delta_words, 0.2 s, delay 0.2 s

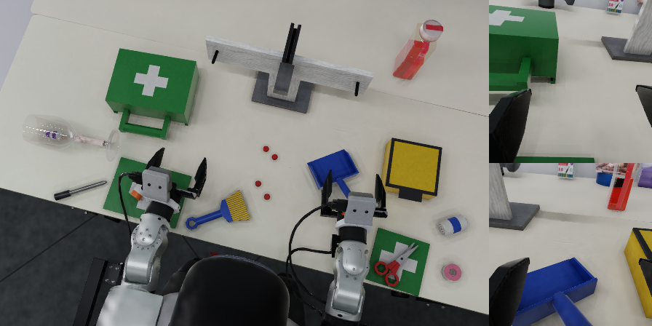R 208 877 203, 11 17 98, 99 -3 -11, 82. L -119 877 241, 31 18 93, 95 -16 -29, 82. Camera 940, 0 97 26, 100 0 0

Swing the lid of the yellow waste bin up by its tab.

R right 26 up 18 near 16 tipaway 2 ccw 1 tipright 1 close 46
